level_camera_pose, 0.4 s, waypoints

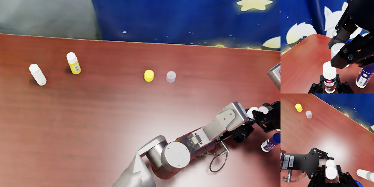R 280 828 277, -31 82 48, 83 0 55, 24. L 274 917 290, 82 34 45, 48 1 -88, 24. Camera 966, 0 93 36, 100 0 0
R570707319469582548583500555024 L569729322582534545548501412024

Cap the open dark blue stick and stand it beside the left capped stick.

R568709323469582548583500555000 L569729322582534545548500412000
